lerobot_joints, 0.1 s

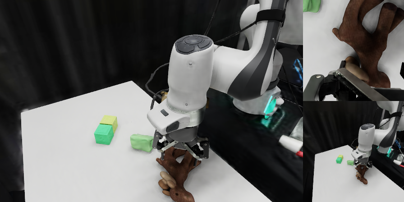R joints 3 14 7 -143 -7 158 -28, 457 87 92, -1 0 -100, -70 71 1, 85. Camera 701 343 537, -42 -71 -56, -86 52 -1
{"j1.pos": 2.7, "j2.pos": 13.8, "j3.pos": 7.2, "j4.pos": -143.3, "j5.pos": -7.5, "j6.pos": 157.9, "j7.pos": -28.3, "grip.pos": 100}

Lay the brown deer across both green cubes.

{"j1.pos": 3.3, "j2.pos": 17.7, "j3.pos": 6.2, "j4.pos": -142.6, "j5.pos": -8.9, "j6.pos": 161.2, "j7.pos": -27.1, "grip.pos": 99}
